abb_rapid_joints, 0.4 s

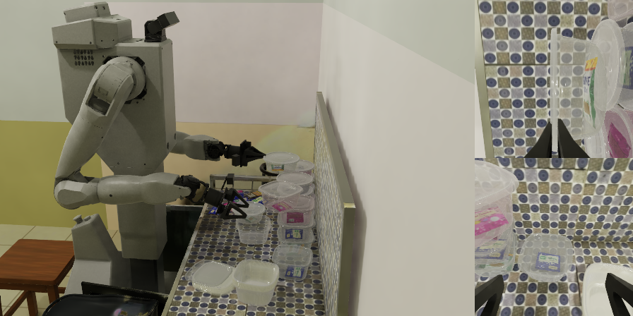R joints 30 -4 -4 125 -4 -27 1, 454 -252 254, 93 0 -37, 1 -100 2, 89. L joints -15 28 -25 -121 -74 21 4, 495 110 328, 97 -23 -1, -1 0 -100, 5. Camera 599 -1747 996, -11 93 -34, 99 11 0
T_ROB_R: MoveAbsJ [30.0,-3.9,-3.7,125.2,-3.8,-27.0,0.9], vmax, fine, tool0;
T_ROB_R: g_MoveTo 89.1;
T_ROB_L: MoveAbsJ [-15.2,28.3,-25.2,-121.2,-73.9,21.1,4.2], vmax, fine, tool0;
T_ROB_L: g_MoveTo 4.9;

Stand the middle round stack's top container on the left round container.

T_ROB_R: MoveAbsJ [30.0,-4.0,-3.8,125.5,-3.9,-27.2,1.0], vmax, fine, tool0;
T_ROB_L: MoveAbsJ [-23.8,31.3,-22.5,-126.3,-73.7,23.3,0.9], vmax, fine, tool0;
T_ROB_L: g_MoveTo 0.0;
